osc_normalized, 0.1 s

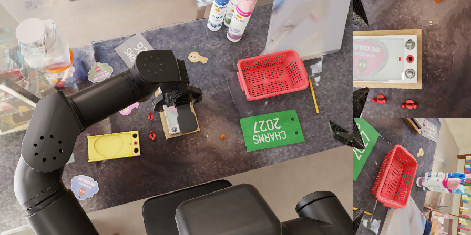R 269 -447 194, 77 30 -57, 37 -93 1, 95. L 423 -14 69, 1 -1 -100, 1 100 -1, 95. Camera 166 54 931, 25 -6 -97, -25 -97 0

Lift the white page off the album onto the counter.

[0.000, 0.000, 0.000, 0.000, 0.000, 0.000, -1.00, 0.003, -0.005, -0.036, 0.000, 0.000, 0.000, -1.00]
